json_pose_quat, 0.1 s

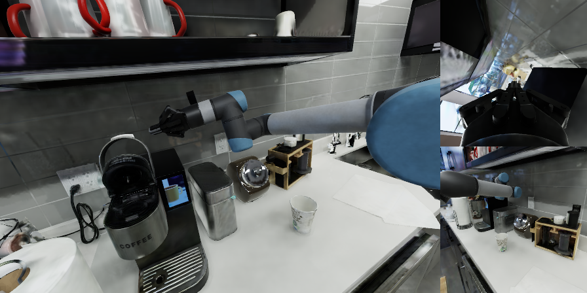R 715 576 604, 20 96 -18, 46 -26 -85, 1. Camera 161 547 702, 90 -29 -34, -35 -93 -12
{"arm": {"position": [0.715, 0.576, 0.604], "rotation": [0.598, -0.758, -0.121, -0.230], "gripper": 0.001}}

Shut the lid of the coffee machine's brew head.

{"arm": {"position": [0.714, 0.592, 0.601], "rotation": [0.597, -0.759, -0.120, -0.230], "gripper": 0.000}}
